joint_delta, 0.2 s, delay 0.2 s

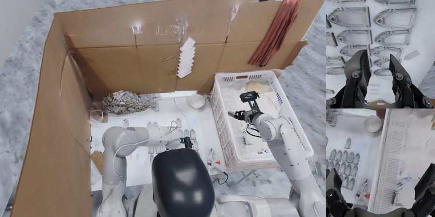R joints -95 17 129 -107 20 14 66, 455 -344 384, 77 21 -60, 26 -97 -2, 126. L joints -40 -91 44 -99 -33 -12 -43, 352 -5 69, 5 -4 -100, -99 -15 -4, 32. Camera -90 34 1214, 56 1 -83, 0 -100 -1

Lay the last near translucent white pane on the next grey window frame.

L468527494381705394579501
